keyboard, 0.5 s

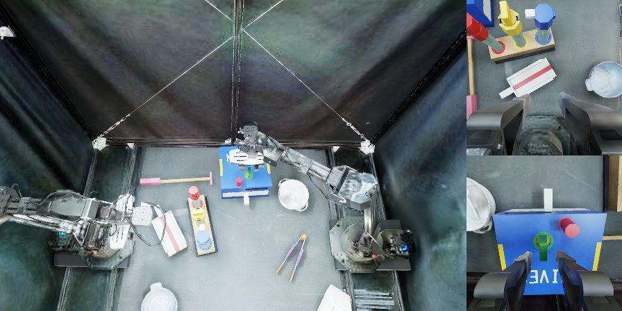R 77 1048 462, -1 100 2, -100 -1 -5, 30. L -265 960 219, 41 91 -1, -1 -1 -100, 35. Camera 1228, 1 90 44, 100 -2 0

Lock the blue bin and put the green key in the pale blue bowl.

R> f15 x1
